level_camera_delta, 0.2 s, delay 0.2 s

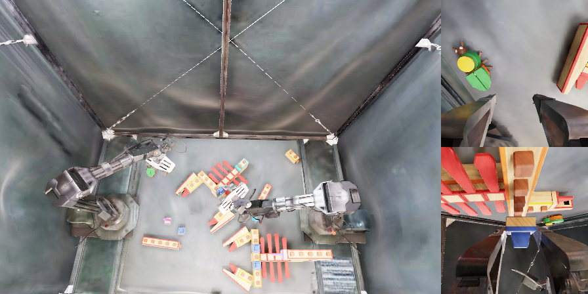R 26 1127 322, -50 71 51, -73 -2 -68, 29. L -250 1128 415, -2 100 -3, 88 1 -48, 46. Camera 1235, 2 90 43, 100 -2 0

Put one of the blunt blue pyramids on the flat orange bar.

R501507499500499498471 L500500500500500500501
